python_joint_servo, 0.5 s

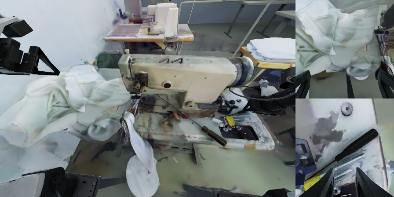R joints -22 100 64 -36 -2 -7, 350 -448 61, 30 -8 -95, -26 -97 0, 34. L joints 13 76 99 -84 7 12, 271 354 322, 49 -1 -87, 0 -100 1, 98. Camera 61 5 476, 62 9 -78, 9 -100 -5
right.servo_j([-0.393, 1.748, 1.124, -0.631, -0.035, -0.127])
right.gripper.move(0.034)
left.servo_j([0.232, 1.328, 1.730, -1.471, 0.120, 0.203])
left.gripper.move(0.098)

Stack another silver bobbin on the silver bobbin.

right.servo_j([-0.402, 1.465, 0.791, -0.479, -0.050, -0.127])
right.gripper.move(0.035)
